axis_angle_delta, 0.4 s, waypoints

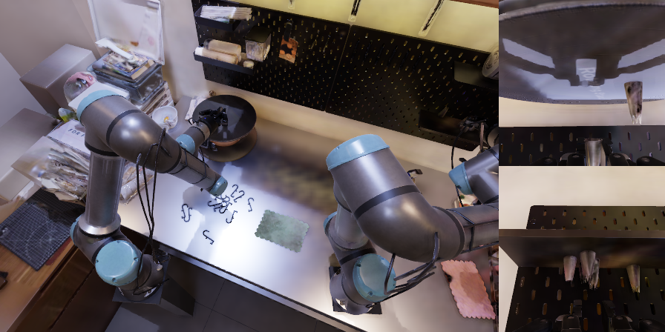R 457 -719 396, 83 -28 -49, 32 95 0, 23. L 653 143 195, 90 -31 -29, 33 94 0, 17. Camera -192 -24 1038, 56 3 -83, 6 -100 0

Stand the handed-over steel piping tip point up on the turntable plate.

right position: 0.2 -0.3 -0.4; rotation: -0.14 0.58 -0.80 0.2; gripper: 2.3
left position: 0.0 0.0 0.0; gripper: 0.0
